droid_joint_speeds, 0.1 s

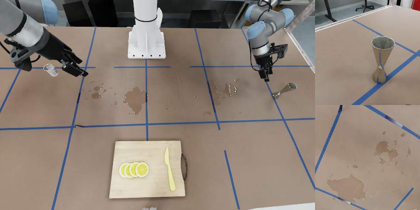R joints 54 -69 118 -98 142 114, 429 -259 267, -15 30 -94, -89 -46 0, 72. L joints -23 -61 -113 -112 -64 -126, 360 735 87, 50 58 -64, 76 -65 0, 69. Camera 804 5 704, -41 7 -91, 6 100 5

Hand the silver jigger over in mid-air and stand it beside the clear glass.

[0.00, 0.00, 0.00, 0.00, 0.00, 0.00, 0.17, -0.39, -0.27, 0.52, -0.40, -0.13, 0.40, 0.22]
